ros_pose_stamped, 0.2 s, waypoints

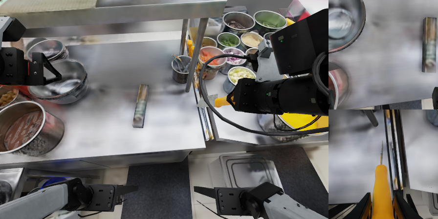R 251 -177 271, 51 16 -85, 1 -98 -18, 24. L 277 325 318, 49 -2 -87, 0 -100 2, 98. Camera 53 1 576, 47 2 -88, 2 -100 -1
right_pose: {position: {x: 0.2508, y: -0.1772, z: 0.2708}, orientation: {x: -0.961, y: 0.021, z: -0.261, w: 0.088}}
right_gripper: {position: 0.0239}
left_pose: {position: {x: 0.2768, y: 0.3250, z: 0.3177}, orientation: {x: 0.968, y: 0.005, z: 0.251, w: 0.009}}
left_gripper: {position: 0.0982}

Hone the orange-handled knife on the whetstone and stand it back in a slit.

right_pose: {position: {x: 0.2434, y: -0.1871, z: 0.2697}, orientation: {x: -0.972, y: -0.011, z: -0.233, w: 0.030}}
right_gripper: {position: 0.0000}
left_pose: {position: {x: 0.2767, y: 0.3250, z: 0.3178}, orientation: {x: 0.968, y: 0.004, z: 0.251, w: 0.009}}
